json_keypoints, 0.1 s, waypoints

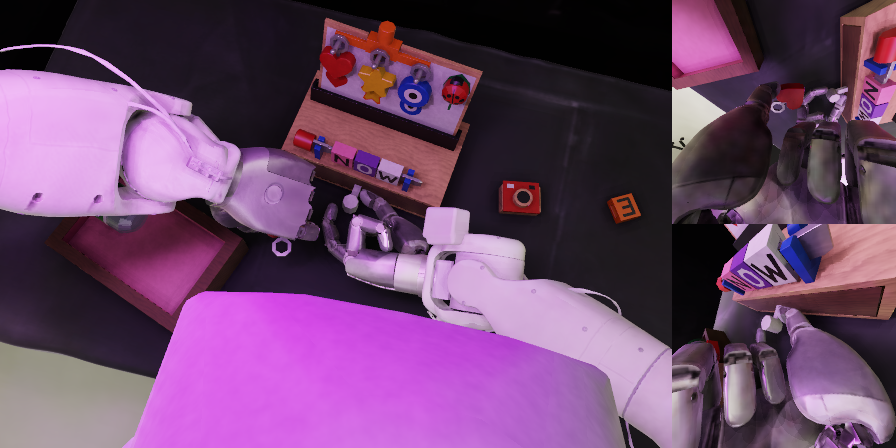R 422 57 40, 81 57 -17, 57 -82 1, 34, tips -50 -74 199, -46 -116 198, -26 -77 97, -6 -78 92, 12 -86 82. L 363 135 92, 18 4 -98, 22 -98 0, 41, tips -49 72 196, -49 126 197, -27 81 95, -5 83 90, 13 89 80. Camera 174 24 794, 27 6 -96, 21 -98 0
{"right": {"points": [325.0, -10.7, 60.4, 406.3, 79.3, 39.6, 437.3, 35.1, 39.9], "thumb": [-50.0, -73.6, 199.4], "index": [-46.2, -115.8, 198.0], "middle": [-26.2, -77.0, 96.6], "ring": [-6.3, -78.5, 91.7], "little": [12.2, -85.6, 82.5]}, "left": {"points": [341.4, 130.5, 210.3, 369.3, 105.7, 92.3, 356.1, 165.0, 92.3], "thumb": [-49.5, 72.2, 196.2], "index": [-48.6, 126.4, 197.1], "middle": [-27.0, 80.9, 94.5], "ring": [-5.3, 82.9, 90.2], "little": [12.6, 89.0, 79.6]}}

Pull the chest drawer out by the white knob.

{"right": {"points": [324.0, -11.0, 60.7, 406.1, 78.1, 40.2, 436.2, 34.8, 40.2], "thumb": [-49.9, -73.7, 199.3], "index": [-46.1, -115.6, 198.0]}, "left": {"points": [341.6, 131.7, 210.9, 365.2, 126.6, 92.9, 360.8, 146.1, 92.9], "middle": [-27.1, 80.9, 94.4]}}
